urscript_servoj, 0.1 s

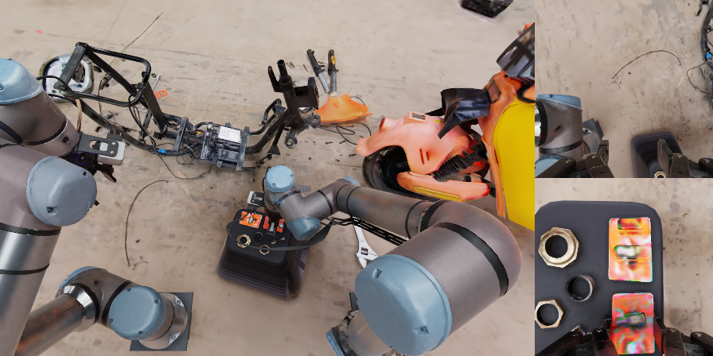R joints 119 -82 131 -139 -89 133, 303 -13 234, 0 0 -100, 97 -24 0, 48. L joints 70 -128 102 -65 -90 -266, 229 390 611, 0 0 -100, 92 -40 0, 57. Camera -91 31 1201, 51 -2 -86, 0 -100 2
servoj([2.0700, -1.4301, 2.2827, -2.4294, -1.5620, 2.3201]) # right
rq_move(116) # right
servoj([1.2228, -2.2260, 1.7855, -1.1314, -1.5630, -4.6405]) # left
rq_move(89) # left

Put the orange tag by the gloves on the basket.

servoj([2.0708, -1.4306, 2.2832, -2.4283, -1.5628, 2.3181]) # right
rq_move(216) # right
rq_move(88) # left
